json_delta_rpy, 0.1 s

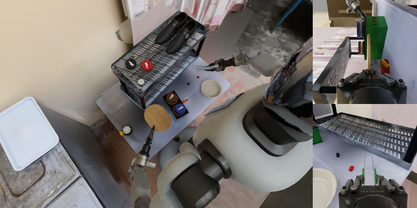R 371 -469 51, 56 59 -58, 72 -69 0, 37. L 262 139 69, 54 -84 0, 0 0 -100, 6. Camera 88 256 1091, 27 -21 -94, -62 -79 0

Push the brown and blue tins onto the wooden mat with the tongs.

{"right": {"position": {"x": 0.1, "y": -0.5, "z": 0.3}, "grip": 0.34}, "left": {"grip": 0.00}}
